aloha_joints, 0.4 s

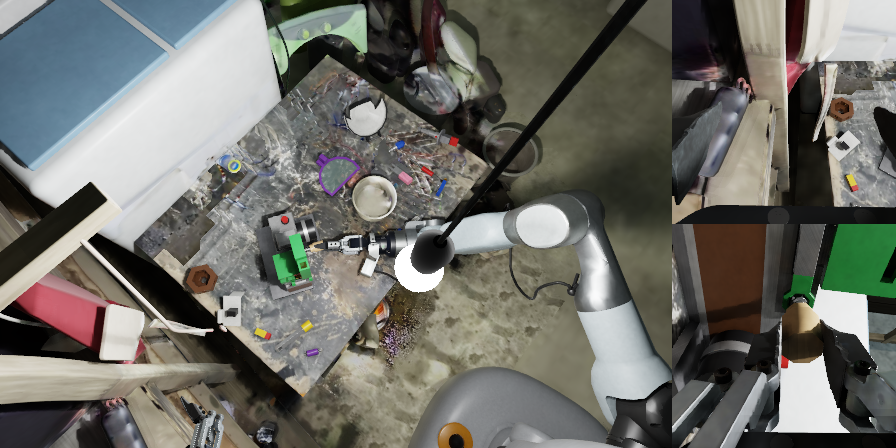R joints -132 -53 43 86 18 1 65, 674 -205 87, 83 56 3, -9 9 99, 23. L joints 79 52 -68 -90 -151 34 -26, 659 217 439, 82 -11 -56, -15 -99 -1, 92. Camera 483 17 1099, 17 -28 -94, -85 -53 0
[1.383, 0.914, -1.184, -1.563, -2.640, 0.601, -0.447, 1.00, -2.306, -0.932, 0.753, 1.498, 0.320, 0.020, 1.135, 0.25]

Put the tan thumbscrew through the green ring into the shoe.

[1.383, 0.914, -1.184, -1.563, -2.640, 0.601, -0.447, 1.00, -2.313, -0.946, 0.764, 1.488, 0.331, 0.018, 1.128, 0.13]
